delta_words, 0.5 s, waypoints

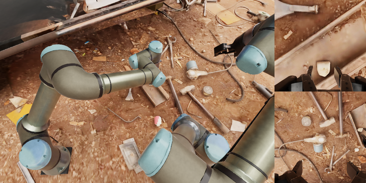R 405 510 509, -1 89 46, -100 -1 -1, 88. L 98 880 624, -1 100 -1, 5 1 100, 46. Camera 936, 0 86 52, 100 0 0

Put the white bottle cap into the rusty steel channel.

L right 1 up 13 away 6 ccw 1 open 10
